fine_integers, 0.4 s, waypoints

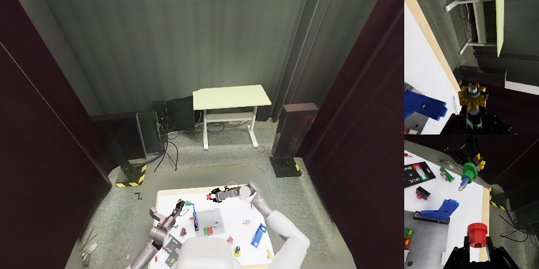R 486 -61 266, 19 79 -58, 89 11 45, 25. L 454 124 261, 82 -40 -41, 37 -16 91, 20. Camera -55 -9 1386, 71 -2 -71, -6 -100 -3
48590,-6149,26626,-14521,-20645,-12164,2466,45388,12373,26103,17346,11063,6943,1957

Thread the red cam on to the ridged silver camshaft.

48350,-4841,28510,-14635,-19047,-12874,0,47686,8771,30202,15530,13072,7895,0
